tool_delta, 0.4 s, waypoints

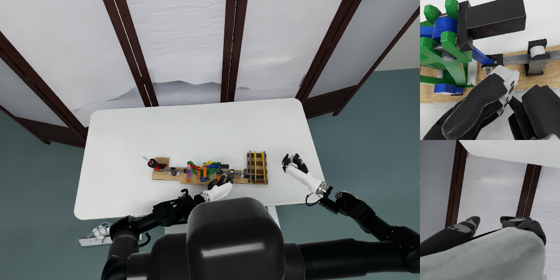R 332 925 421, 12 29 95, -98 18 7, 26, tips -18 139 186, -14 181 189, -25 143 149, -46 148 144, -68 151 138. L 35 1094 370, -16 77 62, 96 26 -8, 11, tips 45 123 189, 46 177 195, 49 130 149, 69 135 140, 89 138 130. Camera 1143, 0 88 47, 100 0 0

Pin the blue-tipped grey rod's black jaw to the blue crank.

R500500500500500500501i500500500m500500500 L505500502500500500489t500500500i500500500
